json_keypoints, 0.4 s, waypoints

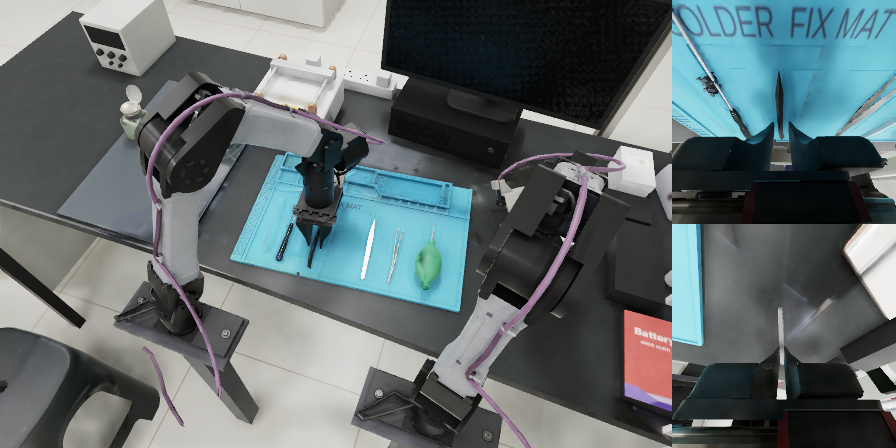R 300 -338 45, 10 -3 -99, 59 -81 8, 6. L 246 72 17, -4 -1 -100, 13 -99 0, 22. Camera -199 -146 783, 53 21 -82, 36 -93 0
{"right": {"points": [288.1, -334.9, 164.4, 292.2, -328.0, 44.0, 307.4, -348.8, 46.1]}, "left": {"points": [250.8, 73.2, 136.8, 248.9, 51.4, 17.0, 243.5, 93.2, 16.9]}}

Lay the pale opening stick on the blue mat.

{"right": {"points": [287.4, -333.0, 183.2, 300.8, -331.7, 63.5, 312.2, -347.9, 66.3]}, "left": {"points": [251.9, 73.8, 130.0, 249.7, 49.2, 9.7, 243.4, 101.2, 10.6]}}
